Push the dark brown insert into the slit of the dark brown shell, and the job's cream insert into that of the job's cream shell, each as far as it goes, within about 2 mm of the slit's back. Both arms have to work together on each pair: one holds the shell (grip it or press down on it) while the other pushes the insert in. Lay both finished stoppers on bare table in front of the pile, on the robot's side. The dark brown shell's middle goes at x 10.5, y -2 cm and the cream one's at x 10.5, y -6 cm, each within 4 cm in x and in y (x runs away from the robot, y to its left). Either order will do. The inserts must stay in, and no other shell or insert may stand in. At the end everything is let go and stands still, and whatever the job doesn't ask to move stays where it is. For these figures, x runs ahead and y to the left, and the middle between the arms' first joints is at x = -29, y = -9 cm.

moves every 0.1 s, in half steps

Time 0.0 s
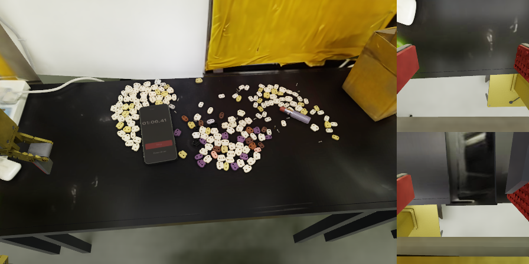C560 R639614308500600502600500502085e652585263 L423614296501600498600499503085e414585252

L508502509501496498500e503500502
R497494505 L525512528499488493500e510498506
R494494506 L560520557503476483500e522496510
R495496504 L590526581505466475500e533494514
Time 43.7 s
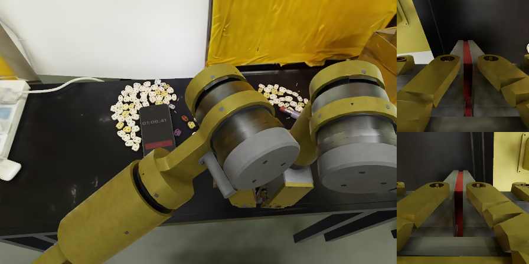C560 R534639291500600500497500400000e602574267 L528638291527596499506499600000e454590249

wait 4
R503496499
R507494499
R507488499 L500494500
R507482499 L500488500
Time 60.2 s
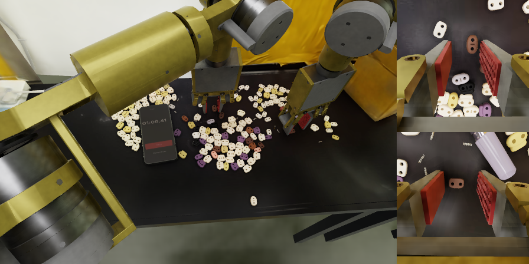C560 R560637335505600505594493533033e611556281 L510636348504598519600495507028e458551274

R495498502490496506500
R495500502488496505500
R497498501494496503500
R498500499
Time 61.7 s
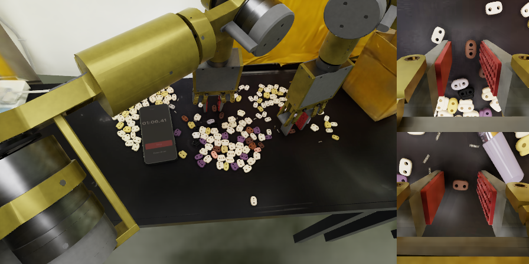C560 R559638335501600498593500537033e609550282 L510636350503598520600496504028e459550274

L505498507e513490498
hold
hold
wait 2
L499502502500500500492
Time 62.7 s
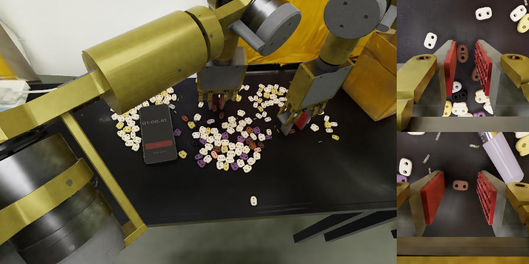C560 R559638335501600498593500537033e609550282 L512636351503598521600496503019e461549274

L497506501
L500506500
L497504501
L498502499
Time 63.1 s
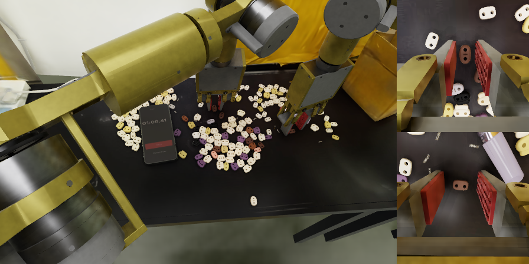C560 R559638335501600498593500537033e609550282 L511637351503598521600496504019e461550274

L500504500
hold
hold
L500502500
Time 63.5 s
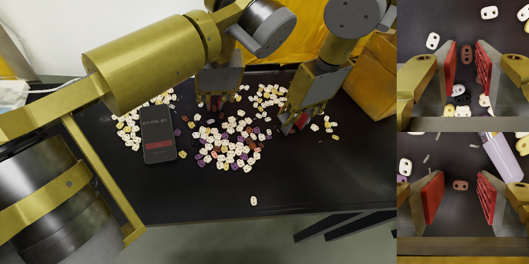C560 R559638335501600498593500537033e609550282 L511638351503598521600496504019e461550274

hold
L500504500
hold
L500504500
L500500500
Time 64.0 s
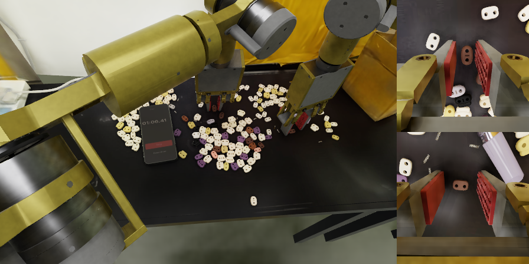C560 R559638335501600498593500537033e609550282 L511638351503598521600496504019e461550274

hold
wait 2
R500502500500504500492
R499502502500508500492
R498502503500508500494
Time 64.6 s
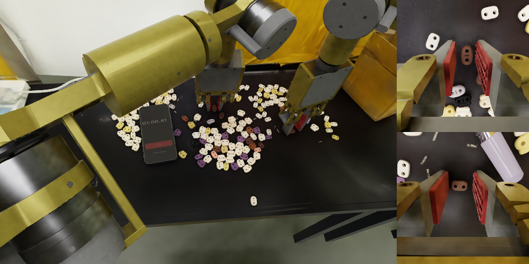C560 R559638335501600497594499534024e609550282 L511638351503598521600496504019e461550274

R498502503500510500500
R500502504500510500500
R501502503500508500500
R499502502
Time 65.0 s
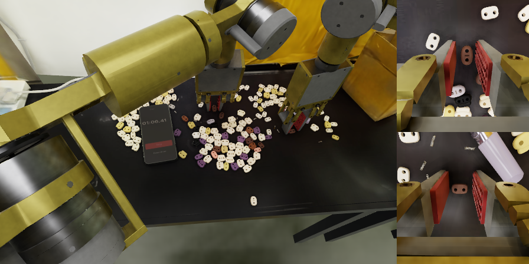C560 R559638336501600497596499529024e608549282 L511638351503598521600496504019e461550274

R498504499
R500500500
R500500500
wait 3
R500502500
R500504500500498500495 L500502500500500500495
R500504500500498500495 L500502500500500500495
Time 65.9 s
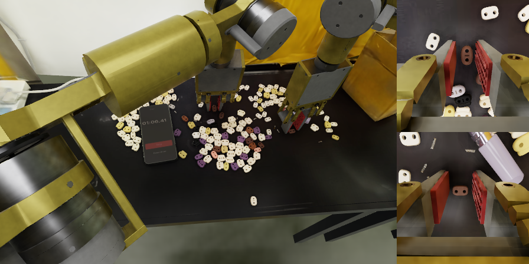C560 R558638336501600498596500528022e608549282 L511638351503598521600496503018e461550274

R500502500500500500495 L500500500500500500495
R500500500500500500495 L500500500501500498495
R500500500500500500495 L502500501501500498495
R500500500500500500495 L500502500500498500495
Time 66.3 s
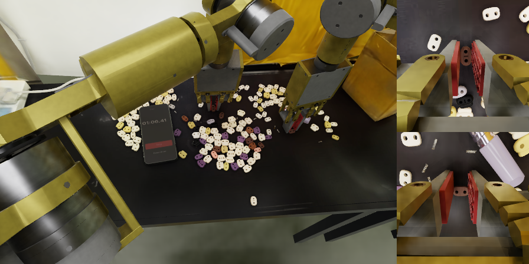C560 R558638336501600498596500529015e608549282 L511638351503598522600496503011e460551274

R500500500500500500495 L498496499500500500495e505496498
R500500500500500500495 L498496499500500500495
R500500500500500500495 L502500501500500500495e507494499
R500500500500500500509 L500500500500500500495
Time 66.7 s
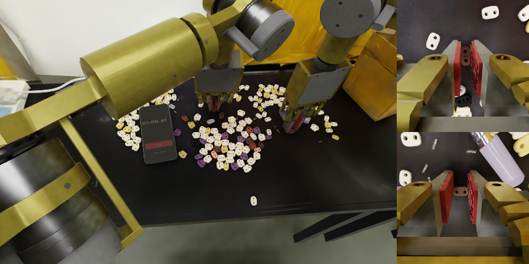C560 R558638336501600498596500529014e608549282 L511638351504598522600495504009e460551274

L498500499500500500495
R500506500 L500500500500500500509
R500506500 L500502500e504496500
R500486500 L500486500
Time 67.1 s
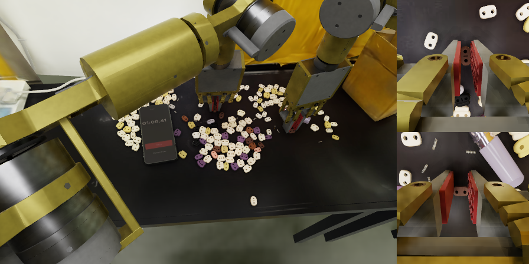C560 R558638336501600498596499529014e608549282 L511638351504598522600495503009e460551274

R500468500 L499470502
R500452491 L502456492
R499444481 L501446482
R501446466 L503444467
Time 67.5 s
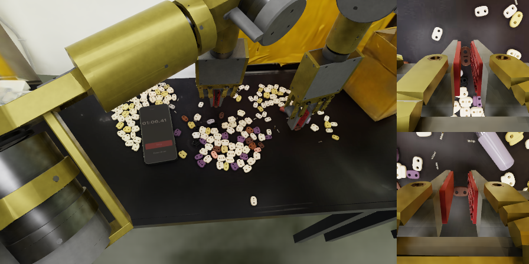C560 R558631334501600498596499529014e610549283 L511630349504598521600495503009e457550275

R502450455 L502448455
R502474476503538499500 L505472475
R500496496501576498500 L501496494
R498504499500584500500 L500502500
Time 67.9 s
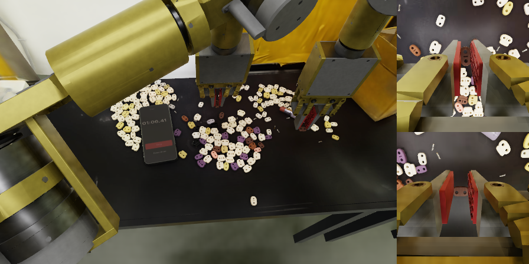C560 R559624329501600499600499491014e613553283 L511622343504598522600496503009e453552275

R498502499500584500500e501504498
R499502497500582500500e502498501 L500502500
R502500501501584498500 L500502500
R500502500501584498500 L500504500
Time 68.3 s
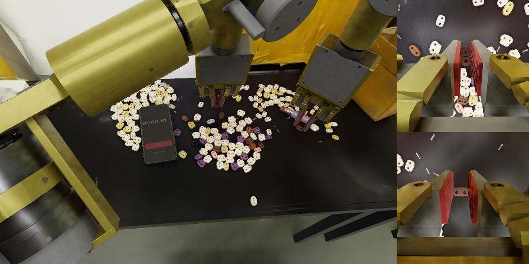C560 R559624329501600499572499431014e613554282 L511622343504598522600496503009e453552275

R498504499501582498500 L500504500
R497504498498584499500e501496503 L500504500
R497502498500584500500e506490506 L500504500
R504502500501544498500
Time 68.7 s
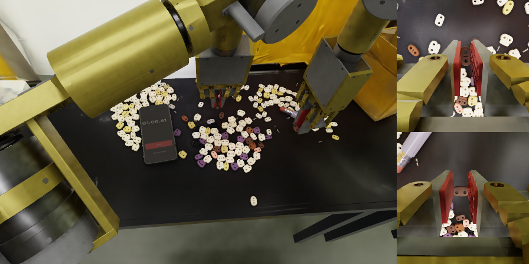C560 R558625328501600498520498402014e612555282 L512623343504598522600495503009e453553275

hold
L500504500
R500502500 L500504500
R500500500 L500500500
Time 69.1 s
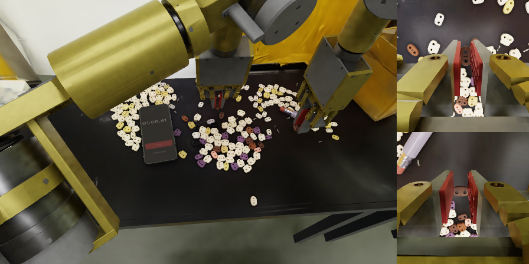C560 R558624328501600498519498402014e613555282 L512624343504598521600495503009e453553274

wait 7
L503506490e499508497
L513518461500504504500e500528491
L523530426499510506500e502548480
L532536399499512506500e501566470
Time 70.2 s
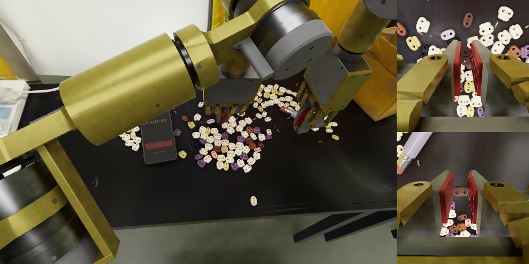C560 R558625328501600498519498402014e613555282 L515628332502598521600498499009e454560272

L538538377500514504500e503576463
L540530369500514500500e501576457
L530522377498512499500e503566458
L524516396498510496500e505552464
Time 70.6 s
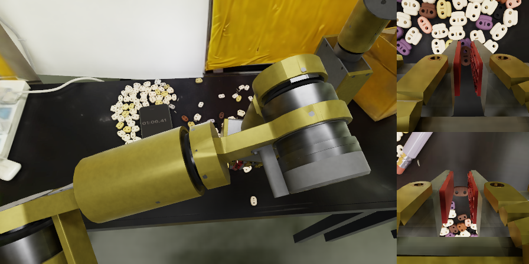C560 R558625328501600498519498402014e613555282 L522633306503598521599499490009e454574264

L515508437e502532476
L506504473e503512490
L502500497
hold
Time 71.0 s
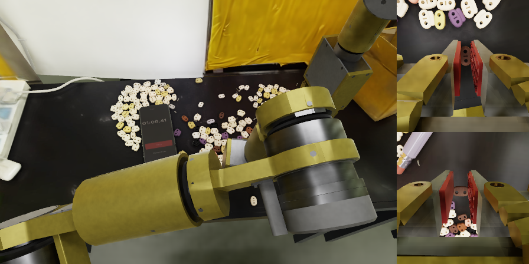C560 R558625328501600498519498402014e613555282 L523634301504598521599499489009e454578261

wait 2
L500502500
L500504500
L500504500e513516482
L498506499e517520478
L503508495
L501506498
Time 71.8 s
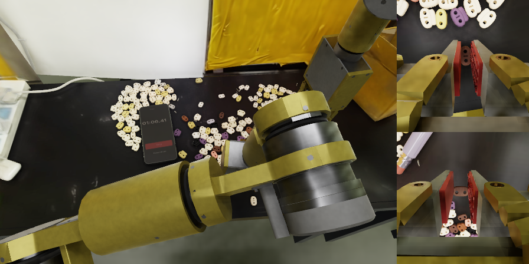C560 R558625328501600498519498402014e613555282 L522635301503598521599499489009e456581258

L500504500
L500504500e511512485
L500506500e513514482
L502506497
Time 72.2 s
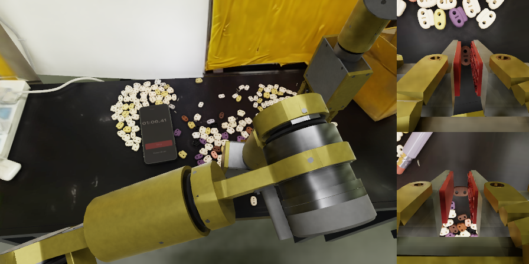C560 R558625328501600498519498402014e613555282 L522636301504598521599499489009e457583256

L498506499
L500506500
L500506500
L500504500
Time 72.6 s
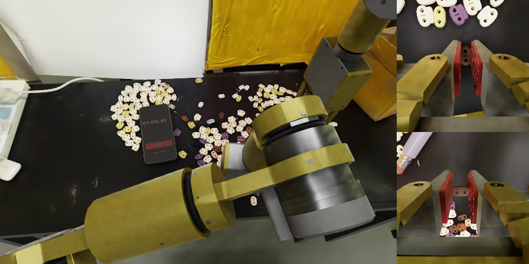C560 R558625328501600498519498402014e613555282 L522637301504598521599499489009e457583256

L500504500e510510487
Le511510485
L501504498
hold
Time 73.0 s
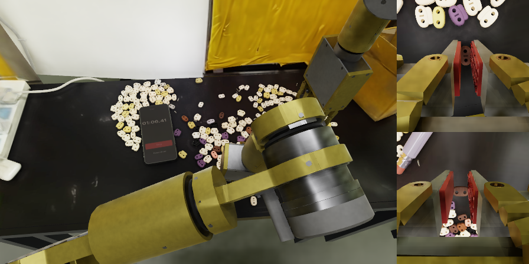C560 R558625328501600498519498402014e613555282 L522638301504598521599499489009e458584254

L500502500
L500502500
L500504500
hold
L500502500
L500504500
Le508506491
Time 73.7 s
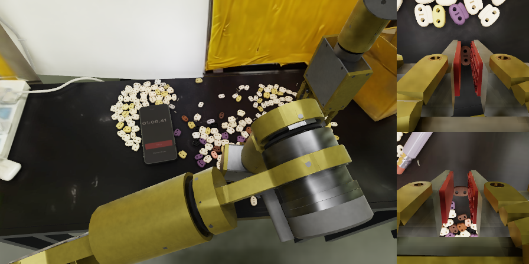C560 R558625328501600498519498402014e613555282 L522638301503598521599499489009e458585254

L500500500
L500500500
hold
hold
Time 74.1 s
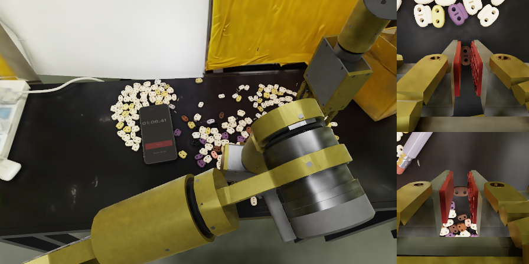C560 R558625328501600498519498402014e613555282 L522638301504598521599499489009e459585253

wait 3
L500500500502500501514
L500500500502500501512
L499500502500500500509
hold
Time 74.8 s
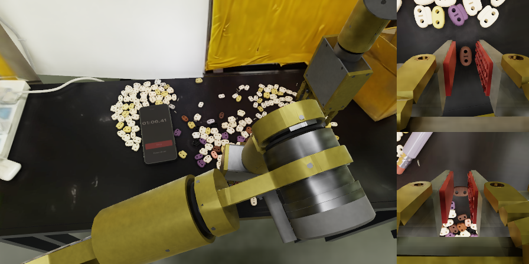C560 R558625328501600498519498402014e613555282 L522638301504598521599499489020e459585253

hold
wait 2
L500484500
L500470500
L500482500499462493500
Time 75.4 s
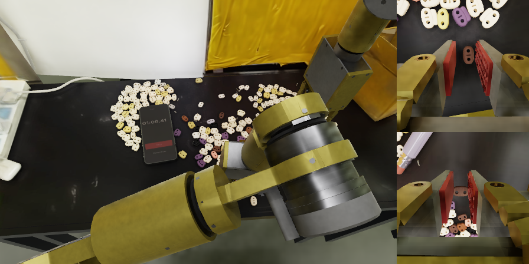C560 R558625328501600498519498402014e613555282 L522635302503598522600498495020e460585253

L502494501498424483500
L502500497497416480500
L502500497496414482500
L501500498498416483500e497496505
